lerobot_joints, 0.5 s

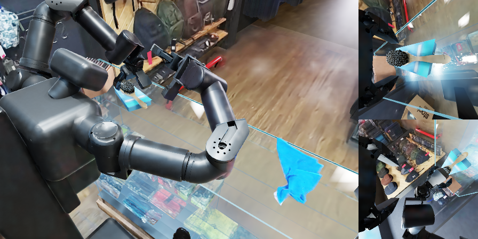R joints 87 -114 -106 -118 45 -25 -3, 449 5 322, 32 94 -8, -71 29 64, 103. L joints 38 163 46 -122 57 64 -53, 401 211 71, 6 44 -90, -98 18 2, 103. Camera -227 -675 845, 55 47 -69, 66 -76 0
{"right_j1.pos": 87.0, "right_j2.pos": -114.0, "right_j3.pos": -105.6, "right_j4.pos": -118.1, "right_j5.pos": 44.8, "right_j6.pos": -25.1, "right_j7.pos": -3.4, "right_grip.pos": 100, "left_j1.pos": 38.0, "left_j2.pos": 162.7, "left_j3.pos": 45.7, "left_j4.pos": -121.8, "left_j5.pos": 56.7, "left_j6.pos": 63.8, "left_j7.pos": -52.6, "left_grip.pos": 100}

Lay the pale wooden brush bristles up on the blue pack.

{"right_j1.pos": 87.0, "right_j2.pos": -114.0, "right_j3.pos": -105.6, "right_j4.pos": -118.1, "right_j5.pos": 44.8, "right_j6.pos": -25.1, "right_j7.pos": -3.4, "right_grip.pos": 100, "left_j1.pos": 33.8, "left_j2.pos": 164.3, "left_j3.pos": 47.8, "left_j4.pos": -121.1, "left_j5.pos": 57.4, "left_j6.pos": 63.3, "left_j7.pos": -56.2, "left_grip.pos": 100}
